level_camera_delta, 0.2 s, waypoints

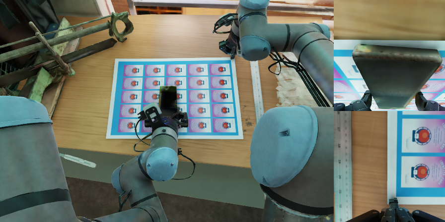R 214 787 556, 0 99 10, -100 0 2, 0. L -41 779 324, 1 64 76, -100 -1 2, 71. Camera 802, -5 92 38, 100 6 0

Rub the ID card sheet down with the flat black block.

R500502498499500500501 L530503498500499499460
